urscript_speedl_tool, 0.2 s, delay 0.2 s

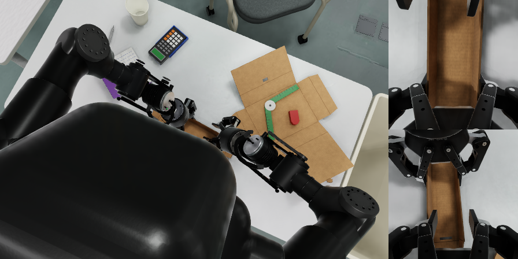R 54 978 153, -43 85 31, 55 -2 83, 49. L -20 1037 180, 26 96 -14, -47 -1 -89, 63. Camera 1047, 0 99 16, 100 0 0

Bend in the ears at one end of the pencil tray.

speedl(in_tool([0.000, 0.000, 0.000, 0.00, 0.00, 0.00]), a=5) # right
rq_move(109) # right
speedl(in_tool([0.010, 0.011, -0.009, 0.00, 0.00, 0.00]), a=5) # left
rq_move(74) # left
